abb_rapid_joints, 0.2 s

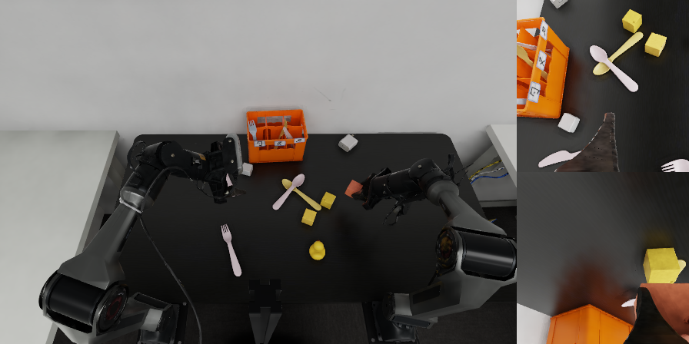R joints -10 91 -54 37 52 92, 324 -255 103, 29 43 -86, -82 57 1, 30. L joints -17 77 -72 -35 63 78, 284 93 258, 25 -60 -76, -97 -10 -24, 69. Camera -97 46 880, 54 0 -84, -1 -100 0
T_ROB_R: MoveAbsJ [-10.2,90.5,-53.9,36.9,51.8,91.7], vmax, fine, tool0;
T_ROB_R: g_MoveTo 30.3;
T_ROB_L: MoveAbsJ [-17.1,76.7,-72.3,-35.4,62.6,78.4], vmax, fine, tool0;
T_ROB_L: g_MoveTo 69.0;

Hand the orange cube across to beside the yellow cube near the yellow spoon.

T_ROB_R: MoveAbsJ [-14.1,93.5,-52.5,39.1,50.2,86.4], vmax, fine, tool0;
T_ROB_R: g_MoveTo 0.0;
T_ROB_L: g_MoveTo 69.9;
